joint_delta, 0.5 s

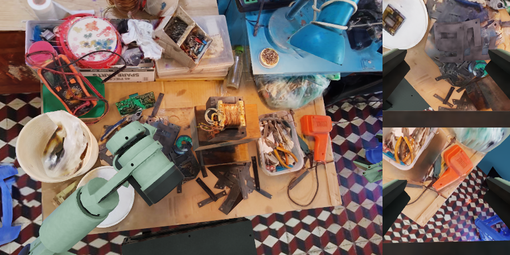R joints 127 -61 -72 -119 44 139 -16, 417 -441 267, 30 2 -95, 62 -76 18, 75. L joints 29 100 -62 -73 -33 120 -114, 491 150 193, -1 -1 -100, 83 -56 -1, 75. Camera 440 129 907, 15 -17 -97, -15 -98 15

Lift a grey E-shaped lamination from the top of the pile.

L494520515519510481464500
